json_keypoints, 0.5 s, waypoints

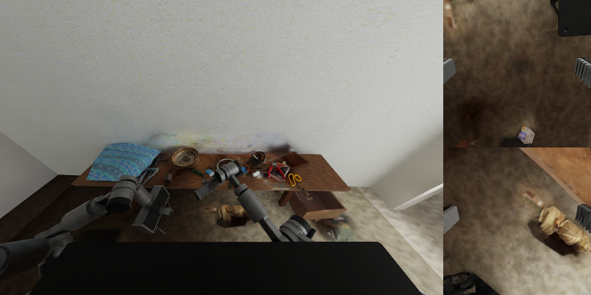R 530 96 95, 32 28 -90, 64 -76 0, 92. L 371 263 109, -1 -13 -99, -100 7 0, 92. Base. Camera 139 1 753, 77 0 -64, 0 -100 0
{"right": {"points": [491.2, 62.4, 203.1, 494.0, 138.7, 94.9, 566.3, 53.1, 94.4]}, "left": {"points": [372.5, 279.6, 227.6, 314.9, 267.4, 109.0, 426.6, 259.4, 108.4]}, "base": [0.0, 0.0, 0.000]}

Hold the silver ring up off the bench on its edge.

{"right": {"points": [491.1, 62.5, 203.1, 493.9, 138.9, 94.9, 566.2, 53.3, 94.4]}, "left": {"points": [372.2, 279.5, 227.3, 314.6, 267.3, 108.7, 426.3, 259.3, 108.1]}, "base": [22.0, -9.6, 0.000]}
